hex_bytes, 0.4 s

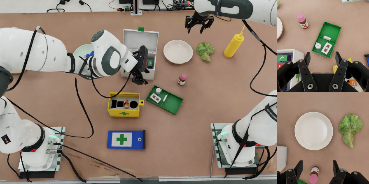R 309 797 759, -2 100 0, 100 2 -1, 66. L 41 856 501, 58 82 -7, -14 2 -99, 65. Camera 1070, 0 90 44, 100 0 0

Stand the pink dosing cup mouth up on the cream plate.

7FB7FD8028008008003FD92469898F7FB8837F8447
